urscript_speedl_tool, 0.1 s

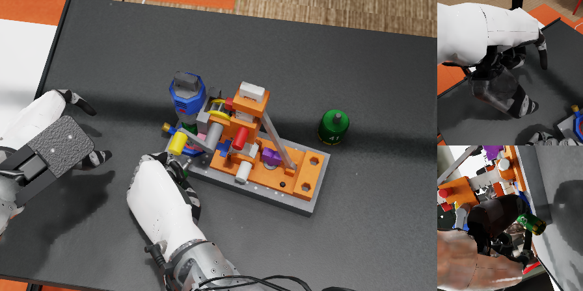R -63 717 266, 23 69 69, -90 -13 42, 24, tips 11 83 183, 0 123 182, -11 82 116, -28 85 117, -46 87 119. L -156 638 300, 55 81 23, 39 -1 -92, 58, tips 6 -66 187, -4 -142 183, -16 -84 118, -33 -83 117, -51 -87 118. Camera 765, 0 91 41, 100 0 0

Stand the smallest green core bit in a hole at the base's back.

speedl(in_tool([-0.001, -0.009, 0.003, 0.00, 0.00, 0.00]), a=5) # right
rq_move(255) # right
set_thumb([0.000, 0.000, 0.000]) # right
set_index([0.000, 0.000, 0.000]) # right
set_middle([0.000, 0.000, 0.000]) # right
set_ring([0.000, 0.000, 0.000]) # right
set_little([0.000, 0.000, 0.000]) # right
speedl(in_tool([0.000, 0.000, 0.000, 0.00, 0.00, 0.00]), a=5) # left
rq_move(92) # left
set_thumb([0.000, 0.000, 0.000]) # left
set_index([0.000, 0.000, 0.000]) # left
set_middle([0.000, 0.000, 0.000]) # left
set_ring([0.000, 0.000, 0.000]) # left
set_little([0.000, 0.000, 0.000]) # left
